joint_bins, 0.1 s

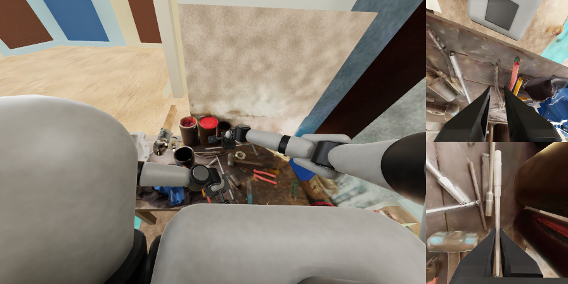R joints -42 20 -63 -82 -23 36 -50, 563 -16 47, 25 16 -96, 95 16 27, 8. L joints -41 47 -90 -125 -65 15 -72, 304 40 38, 13 5 -99, -35 94 0, 24. Torso joints 560. Base. Camera 65 62 614, 69 -1 -73, 1 -100 3

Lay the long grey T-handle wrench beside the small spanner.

130 127 128 131 127 127 129 0 128 128 128 128 128 128 128 68 128 128 128 128
